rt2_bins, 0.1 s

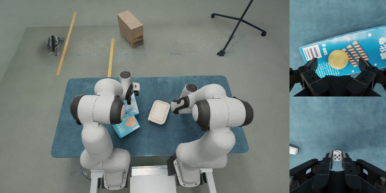R 391 -260 43, 0 -1 -100, -99 11 0, 16. L 485 154 68, 0 1 -100, -100 0 0, 85. Camera -111 46 1215, 47 -1 -88, -3 -100 0

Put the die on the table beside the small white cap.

0 128 128 128 128 128 128 254 128 128 128 128 128 128 0
